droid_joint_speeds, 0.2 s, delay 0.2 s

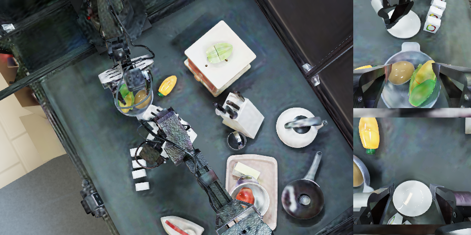R joints 3 39 -29 -4 76 -111, -14 73 79, 6 5 -100, 43 -90 -2, 61. L joints -13 -30 67 5 12 -17, -64 198 95, -15 -64 -76, -99 8 13, 61. Camera -90 -75 1296, 8 13 -99, 86 -50 0

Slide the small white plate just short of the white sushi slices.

[0.00, 0.01, -0.03, 0.00, 0.02, 0.00, 0.00, 0.00, 0.00, 0.00, 0.00, 0.00, 0.00, 0.00]
